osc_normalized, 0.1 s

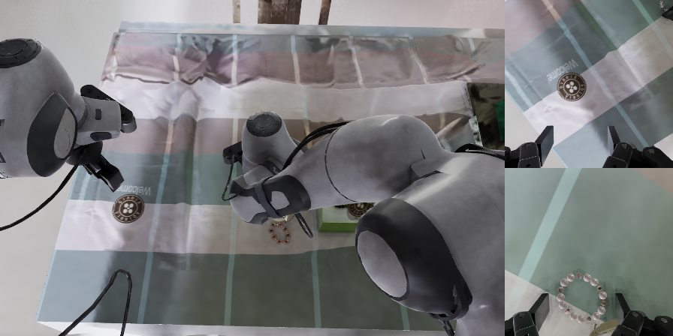R 495 -16 11, 0 0 -100, 50 -87 0, 75. L 426 308 256, 0 0 -100, -58 -82 0, 63. Camera 69 -7 964, 48 1 -88, 3 -100 0

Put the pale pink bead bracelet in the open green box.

[-0.002, -0.001, -0.001, 0.000, 0.000, 0.000, -0.60, 0.000, 0.000, 0.000, 0.000, 0.000, 0.000, -0.41]
